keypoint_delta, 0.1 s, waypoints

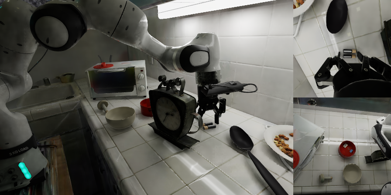R 222 367 590, 4 99 -14, -98 1 -21, 70. Camera 381, -3 37 93, 100 8 0

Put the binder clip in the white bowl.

R499499501493500495502499498
